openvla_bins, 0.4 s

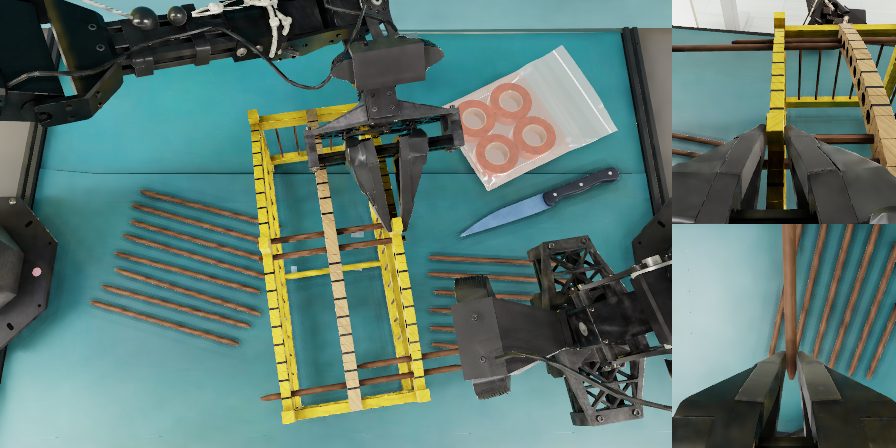R 208 111 526, 0 30 95, -15 -94 30, 5. L 59 -4 528, 15 99 1, -99 15 -3, 9. Camera 694, -1 -29 -96

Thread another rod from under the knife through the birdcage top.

119 129 128 128 128 128 0 128 128 128 128 128 128 0
